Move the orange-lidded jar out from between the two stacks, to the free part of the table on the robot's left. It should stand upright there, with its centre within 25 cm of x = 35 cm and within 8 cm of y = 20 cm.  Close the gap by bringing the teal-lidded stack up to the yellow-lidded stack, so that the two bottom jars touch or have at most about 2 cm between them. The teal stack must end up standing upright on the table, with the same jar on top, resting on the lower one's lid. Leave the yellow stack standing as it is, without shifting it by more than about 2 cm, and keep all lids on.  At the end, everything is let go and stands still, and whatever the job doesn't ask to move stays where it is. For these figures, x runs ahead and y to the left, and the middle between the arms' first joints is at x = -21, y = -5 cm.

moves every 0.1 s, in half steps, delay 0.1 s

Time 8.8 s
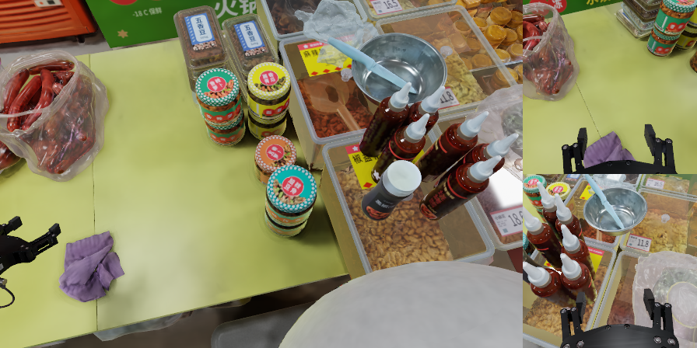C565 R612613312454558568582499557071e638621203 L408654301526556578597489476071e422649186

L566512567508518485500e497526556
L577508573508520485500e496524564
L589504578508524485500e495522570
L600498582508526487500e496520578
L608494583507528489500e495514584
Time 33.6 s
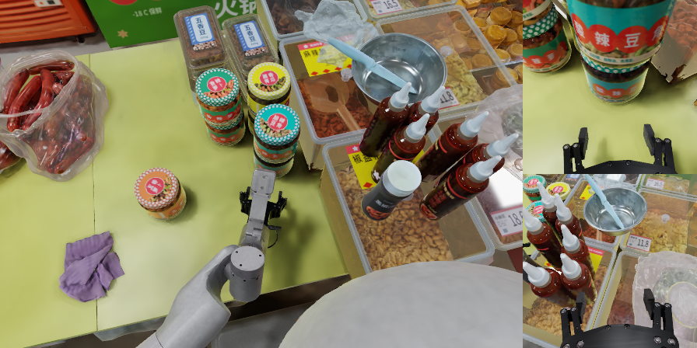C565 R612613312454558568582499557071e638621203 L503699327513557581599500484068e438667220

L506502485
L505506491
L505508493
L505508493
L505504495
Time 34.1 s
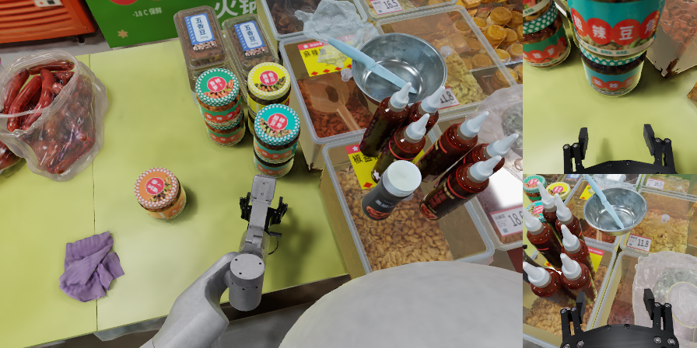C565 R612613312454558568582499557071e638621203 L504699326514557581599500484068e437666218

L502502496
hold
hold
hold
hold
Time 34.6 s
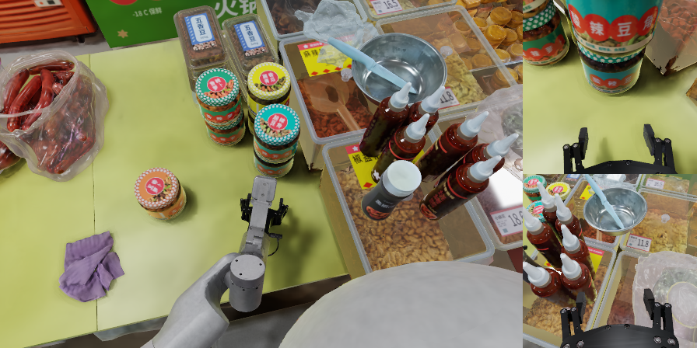C565 R612613312454558568582499557071e638621203 L504700325514557581599500483068e437666218

hold
hold
hold
hold
hold
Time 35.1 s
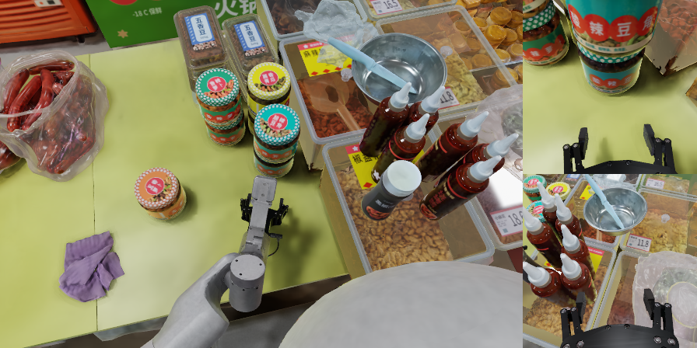C565 R612613312454558568582499557071e638621203 L504700325514557581599499483068e437666218

hold
hold
hold
hold
hold
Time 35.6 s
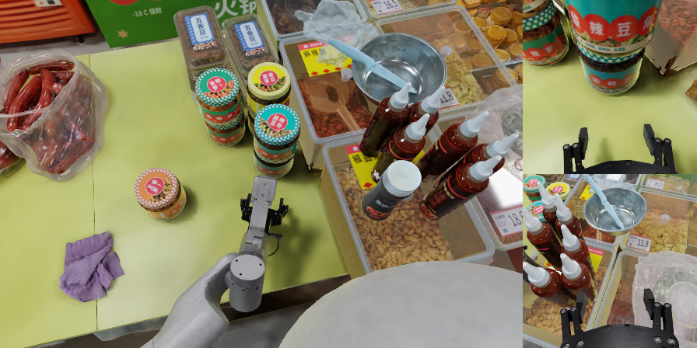C565 R612613312454558568582499557071e638621203 L504700325514557581599499483068e437666218

done
